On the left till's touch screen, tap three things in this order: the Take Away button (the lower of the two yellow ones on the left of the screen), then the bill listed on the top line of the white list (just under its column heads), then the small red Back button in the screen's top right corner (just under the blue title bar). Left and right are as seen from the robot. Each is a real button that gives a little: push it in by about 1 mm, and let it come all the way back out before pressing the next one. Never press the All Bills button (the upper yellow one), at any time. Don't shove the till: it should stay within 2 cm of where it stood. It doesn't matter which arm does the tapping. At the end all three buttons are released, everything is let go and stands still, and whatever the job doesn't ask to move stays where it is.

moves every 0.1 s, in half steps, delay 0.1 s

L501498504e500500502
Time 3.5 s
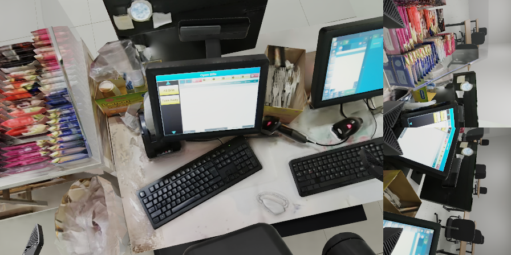C574 R613692303446528579582497557103e612698179 L401695254518526595598498481104e457714160

L503496515504502499500e497502503
L507490532508502500500e492504508
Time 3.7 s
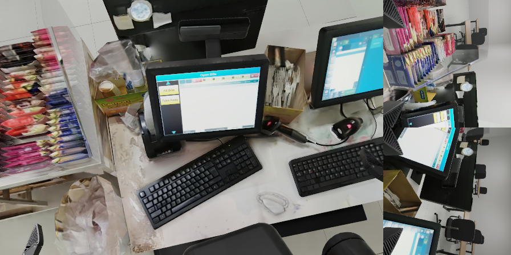C574 R613692303446528579582497557103e612698179 L401695254518526595598498481104e457714160

L511486548511504496500e488506514
L516480561514506495500e483508519
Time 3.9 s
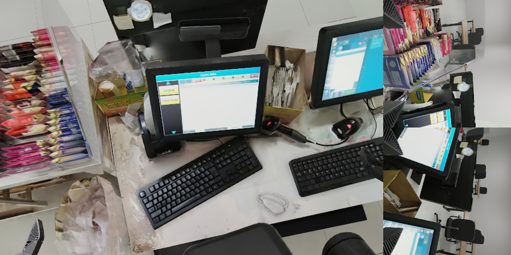C574 R613692303446528579582497557103e612698179 L402693259519521596598498481104e456714161

L521474575515506495500e480508524
L528470587518506492500e479510528
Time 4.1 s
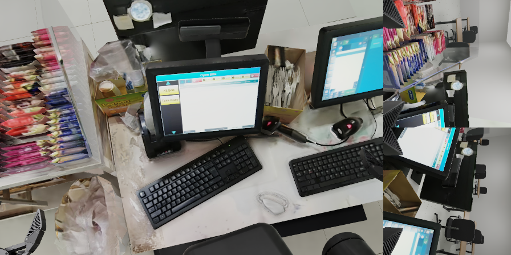C574 R613692303446528579582497557103e612698179 L403691264521517596598498480104e455715163

L535464593521508491500e476510531
L542462599521508489500e473510535
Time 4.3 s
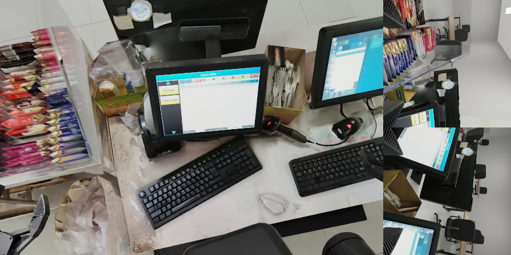C574 R613692303446528579582497557103e612698179 L406687276523508597597496477104e452716166

L549458602520508486500e471508536
L560456603519510482500e470508540
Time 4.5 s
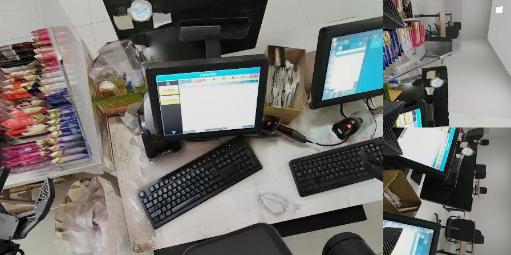C574 R613692303446528579582497557103e612698179 L409684283524502597597494476104e450717169

L566456602517510479500e469508542
L573458600514508477500e469506544
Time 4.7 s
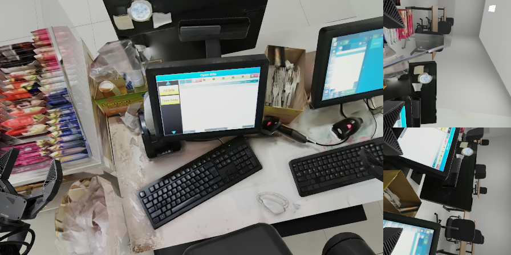C574 R613692303446528579582497557103e612698179 L416679296527492596595488472104e446718173

L580464597508508475500e469504544
L587472593504510474500e468502546
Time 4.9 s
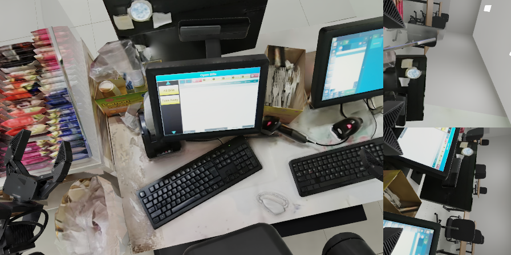C574 R613692303446528579582497557103e612698179 L422676303527488595594482471104e444718176

L592480586500510473500e468500546
L598494581494510474500e471498544
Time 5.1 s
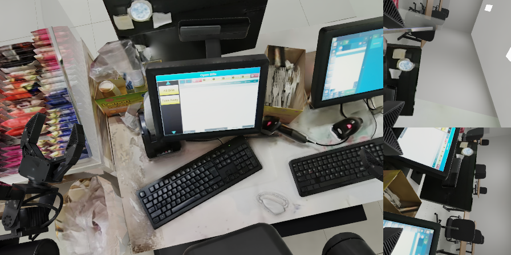C574 R613692303446528579582497557103e612698179 L430673313528484595591473469104e441718181

L602508574488510474500e471496542
L603520566483510475500e472496541
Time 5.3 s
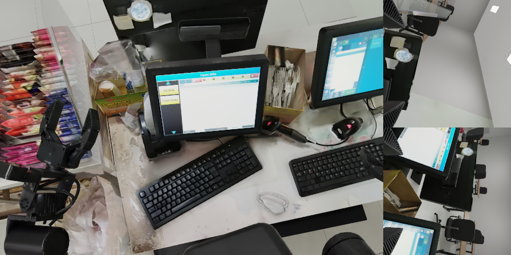C574 R613692303446528579582497557103e612698179 L439673320529484594587463467104e439718185

L604534556478510478500e474494539
L604548546474510481500e475492537
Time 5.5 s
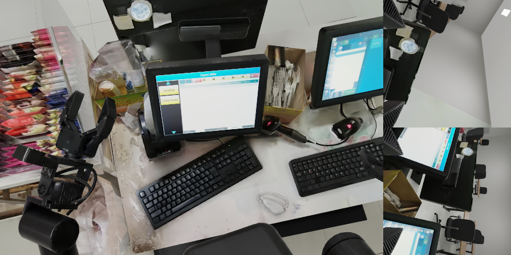C574 R613692303446528579582497557103e612698179 L449676327530488595582453468104e436717189

L603560535471508485500e478492534
L601570524468508488500e478490532
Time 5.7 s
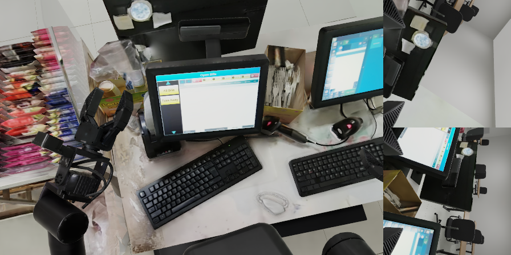C574 R613692303446528579582497557103e612698179 L458681331531495595578445472104e434717192

L596580513465508492500e478490530
L586584502466508496500e479490526
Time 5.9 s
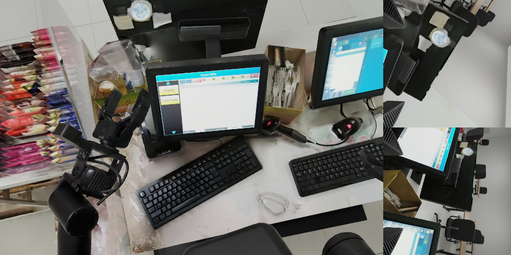C574 R613692303446528579582497557103e612698179 L468689333533506594575438477104e432716195

L578586492466506498500e482490522
L567586485467506500500e483490521
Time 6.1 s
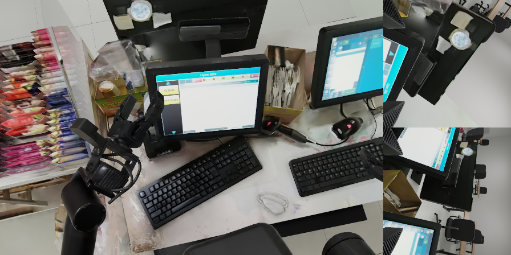C574 R613692303446528579582497557103e612698179 L476698333535517592574434484104e430715197

L558582479468506503500e486490517
L547576476472504506500e488492516
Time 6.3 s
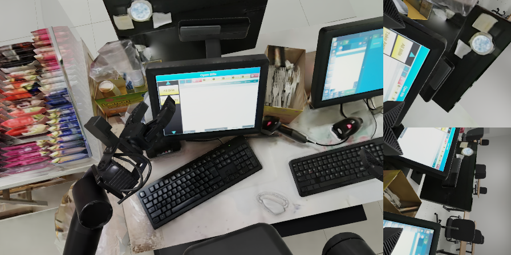C574 R613692303446528579582497557103e612698179 L482706331537528589574433491104e428714199

L539564476476504505500e489492512
L528554478481502504500e491494510
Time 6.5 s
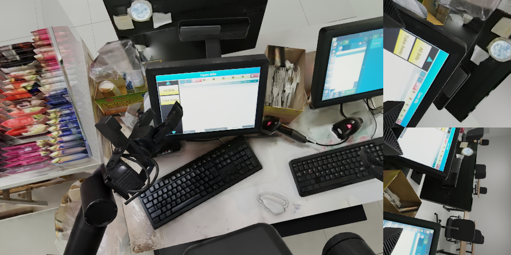C574 R613692303446528579582497557103e612698179 L487714329537537585575433496104e427713200

L518540484487502503500e492496506
L513524489491502502500e497498505
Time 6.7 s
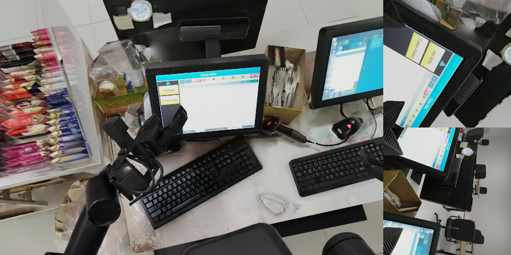C574 R613692303446528579582497557103e612698179 L489719327537542583575434500104e426713201

L503510497e499498504
hold
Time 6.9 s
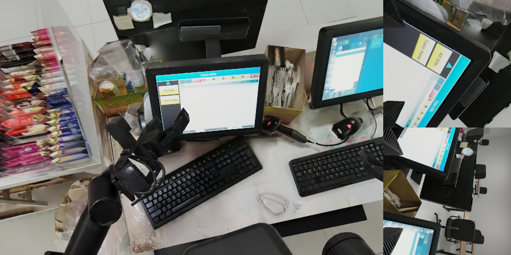C574 R613692303446528579582497557103e612698179 L490720326537545581576435501104e426713201

hold
hold
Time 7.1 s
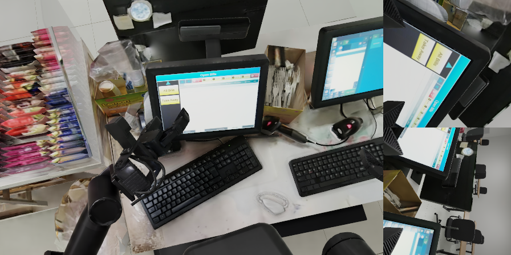C574 R613692303446528579582497557103e612698179 L490720326537545581576435501104e426713202

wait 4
L499506506500500500460
L495510511500500500460
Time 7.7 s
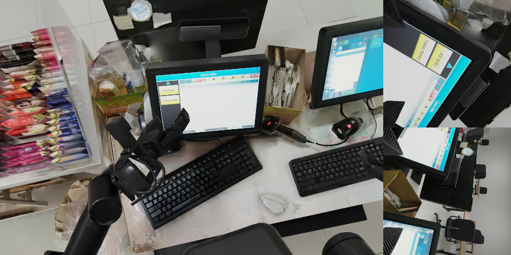C574 R613692303446528579582497557103e612698179 L490721326537545581576435501100e426713202

L495510513500500500460
L495508513500500500460
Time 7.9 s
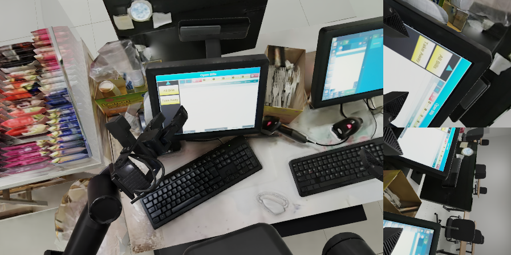C574 R613692303446528579582497557103e612698179 L489722327537545581576435502075e426713202

L495506511500500500460
L496506509500500500460
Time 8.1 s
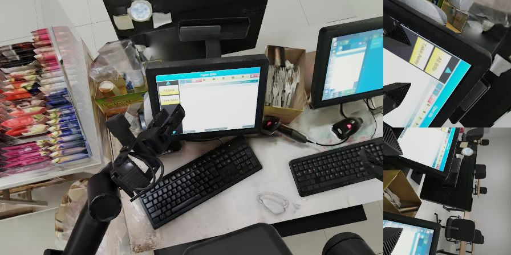C574 R613692303446528579582497557103e612698179 L489723328537545581576435502051e426713203

L498504510502500500460
L498504510502500500469
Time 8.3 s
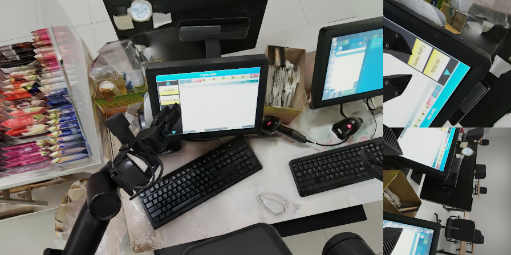C574 R613692303446528579582497557103e612698179 L488724329537545581576435502025e426713203

L498504508500500500483
L499502506
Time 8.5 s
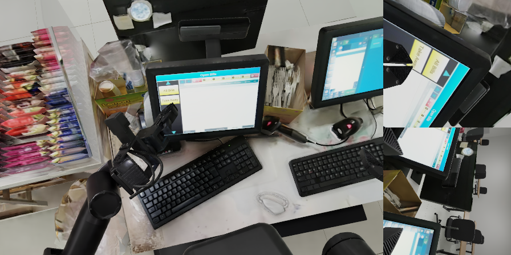C574 R613692303446528579582497557103e612698179 L488724330537545581576435501002e426713204

L501502506
L501504506
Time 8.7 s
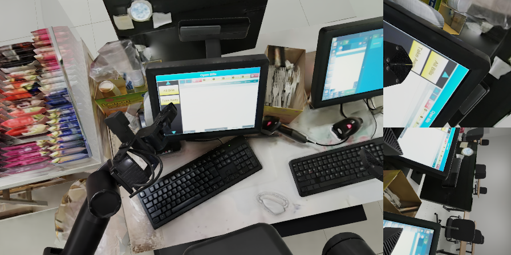C574 R613692303446528579582497557103e612698179 L488724330537545581576435502000e426713204

L501504506
L501502506
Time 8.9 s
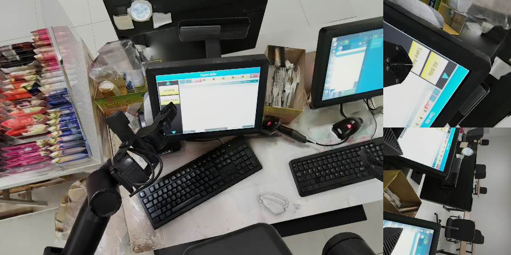C574 R613692303446528579582497557103e612698179 L488725331537545581576435502000e426713205

L501502506
L501502506
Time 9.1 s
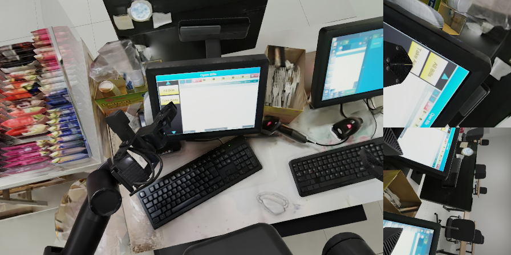C574 R613692303446528579582497557103e612698179 L488725332537545581576435502000e427713205

L501504506
L501502506
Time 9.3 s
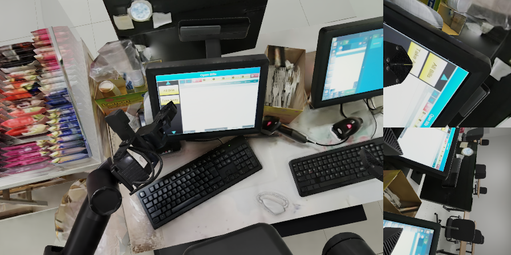C574 R613692303446528579582497557103e612698179 L488726332537545581576435502000e427713205

L500502508
L500502508
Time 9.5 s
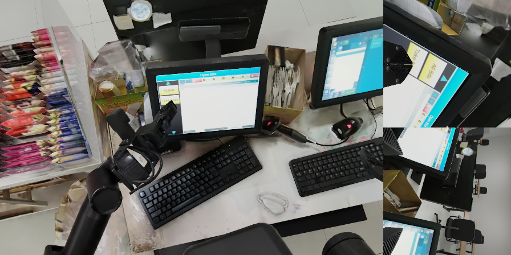C574 R613692303446528579582497557103e612698179 L488726333537545581576435502000e427713206

L501502504
hold
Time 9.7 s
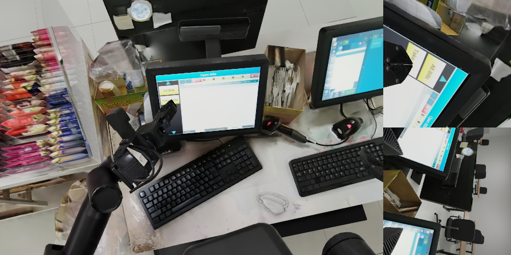C574 R613692303446528579582497557103e612698179 L488726333537545581576435501000e427713206

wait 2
L501496496
L500492490
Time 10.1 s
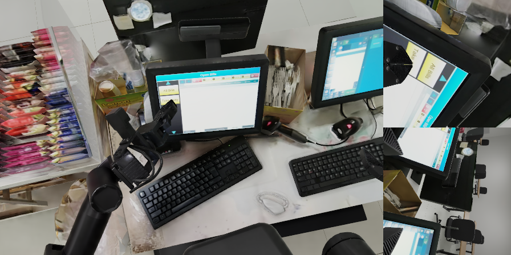C574 R613692303446528579582497557103e612698179 L488726333537545581576435501000e427713206

L509486490
L514482495
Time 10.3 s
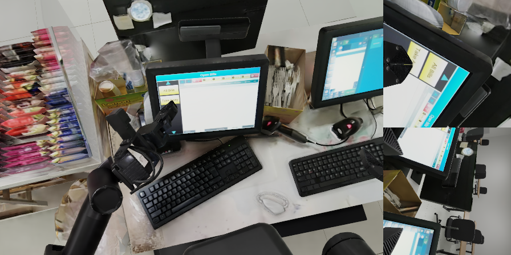C574 R613692303446528579582497557103e612698179 L488726332537546581576435502000e427713206

L522480503
L527480507
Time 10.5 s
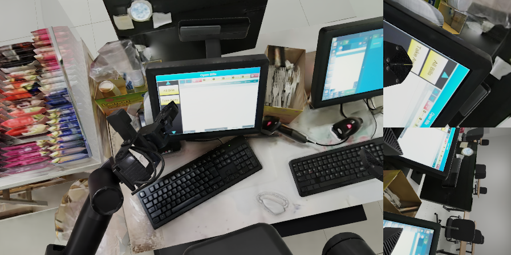C574 R613692303446528579582497557103e612698179 L489725332536546581576436502000e428713206

L527480508
L522482509
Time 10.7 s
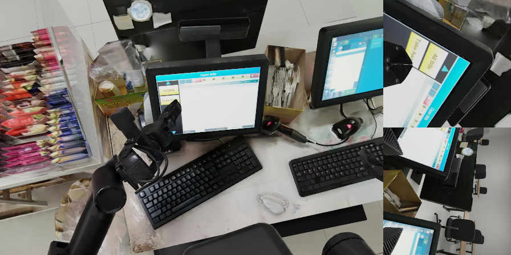C574 R613692303446528579582497557103e612698179 L492723333537546581576435502000e429714208

L520486509
L517488508
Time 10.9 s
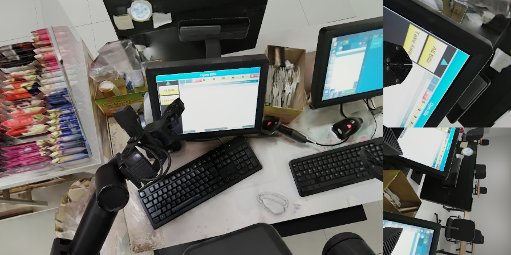C574 R613692303446528579582497557103e612698179 L494722334537545581576435502000e430714210

L517490506
L515490508
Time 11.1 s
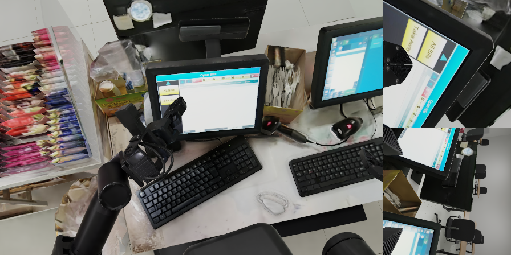C574 R613692303446528579582497557103e612698179 L495721334537545581576435502000e431714211

L513490505
L511490505
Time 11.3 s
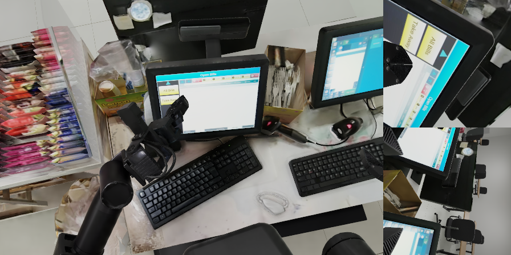C574 R613692303446528579582497557103e612698179 L497721335537545581576435502000e432715212

L511492505
L509494504
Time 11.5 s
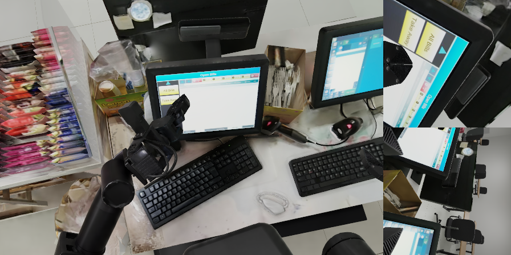C574 R613692303446528579582497557103e612698179 L498720335537545581576435502000e433715213

L507496504
L507498506
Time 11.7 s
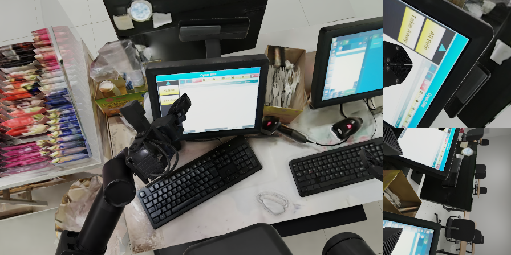C574 R613692303446528579582497557103e612698179 L499719336537545581576435502000e434715214

L507498506
L505496505
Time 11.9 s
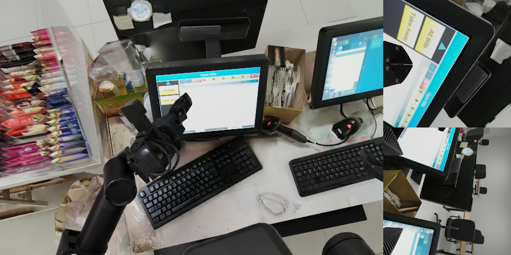C574 R613692303446528579582497557103e612698179 L499720336537545581576435502000e434715214

L505496505
L507498506
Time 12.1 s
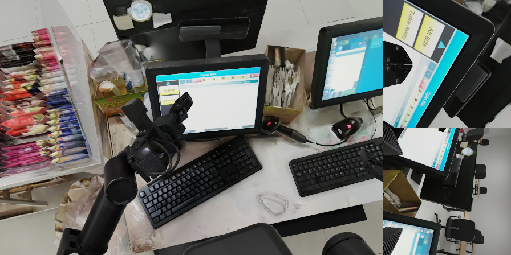C574 R613692303446528579582497557103e612698179 L499719337537545581576435502000e434715215

L505498503
L503500505
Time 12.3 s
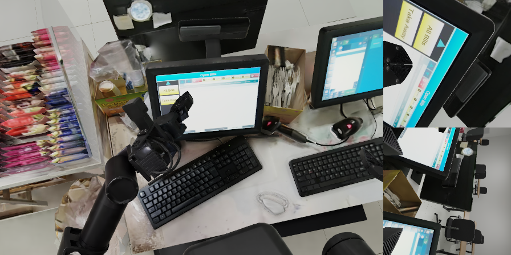C574 R613692303446528579582497557103e612698179 L500719337537545581576435502000e435715215

L499502506
L501502506
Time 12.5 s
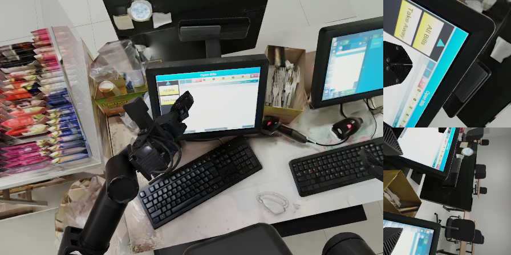C574 R613692303446528579582497557103e612698179 L500720338537545581576435502000e435715216

L501502506
L501502506
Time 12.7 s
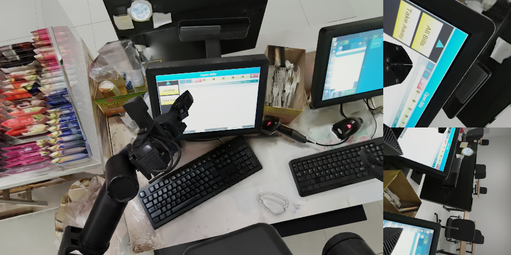C574 R613692303446528579582497557103e612698179 L500720339537545581576435502000e435715216

hold
hold
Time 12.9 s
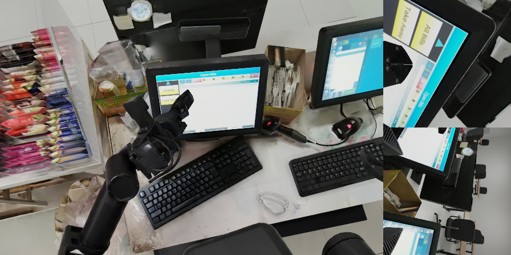C574 R613692303446528579582497557103e612698179 L500720339537545581576435501000e435715216

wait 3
L500494492
L500488482
